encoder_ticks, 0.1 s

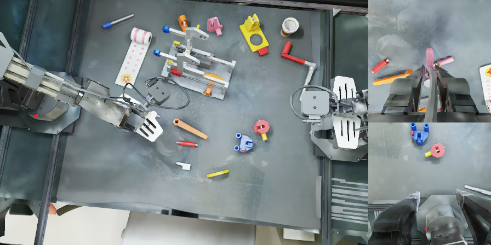R joints 13 -42 32 -2 84 13, -36 -281 244, -1 25 -97, 100 2 -1, 50. L joints -14 -1 33 15 52 -75, -43 143 72, 17 -15 -97, 62 78 -1, 12. Camera -196 22 919, 19 1 -98, 9 -100 1
2193,1570,2418,2021,3008,2193,50,1893,2039,2426,2217,2638,1198,12

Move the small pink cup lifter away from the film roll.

2193,1570,2418,2021,3008,2193,50,1842,2093,2391,2228,2639,1165,0
